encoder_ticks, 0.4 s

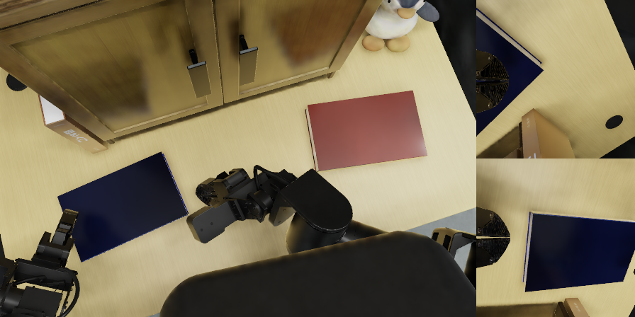R joints 7 -19 51 -110 57 30 48, 256 60 82, 26 48 -84, 92 13 36, 0. L joints 39 60 -16 -117 109 -16 23, 289 337 98, 61 -8 -79, 61 -60 52, 0. Camera 147 16 969, 17 -5 -98, -30 -95 0
2126,1827,2625,792,2696,2391,2593,0,2497,2736,1871,717,3288,1867,2311,0

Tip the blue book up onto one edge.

2126,1827,2625,792,2696,2391,2593,0,2652,2777,2072,765,3656,2006,2219,0
